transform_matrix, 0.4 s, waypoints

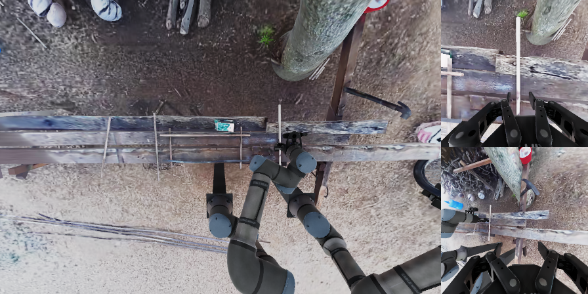R 288 -575 400, 32 38 -87, 12 -93 -36, 87. L 406 -95 62, 8 1 -100, 9 -100 0, 48. Camera 618 251 1147, -21 -1 -98, -1 -100 1
right matrix: 0.941 0.117 0.316 0.288 -0.011 -0.926 0.377 -0.575 0.337 -0.358 -0.871 0.400; gripper: 0.087
left matrix: 0.993 0.087 0.077 0.406 0.086 -0.996 0.007 -0.095 0.077 0.000 -0.997 0.062; gripper: 0.048

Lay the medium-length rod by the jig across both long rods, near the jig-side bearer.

right matrix: 0.941 0.119 0.316 0.288 -0.010 -0.926 0.376 -0.575 0.338 -0.357 -0.871 0.400; gripper: 0.088
left matrix: 0.993 0.088 0.076 0.404 0.087 -0.996 0.008 -0.094 0.077 -0.001 -0.997 0.018; gripper: 0.047
